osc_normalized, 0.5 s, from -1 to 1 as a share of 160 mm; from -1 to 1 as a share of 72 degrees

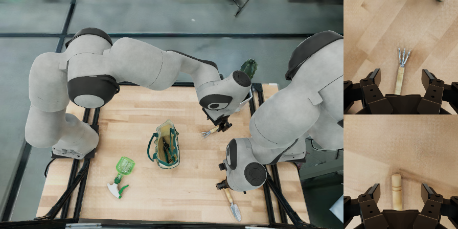R -189 -238 49, 3 1 -100, 32 -95 0, 62. L 64 -174 147, -7 10 -99, 82 57 -1, 62. Camera -309 16 1024, 43 1 -90, 2 -100 0

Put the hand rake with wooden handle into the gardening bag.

[0.000, -0.002, 0.000, -0.003, -0.004, 0.000, -0.46, 0.232, -0.319, -0.392, 0.006, 0.007, -0.048, -0.46]
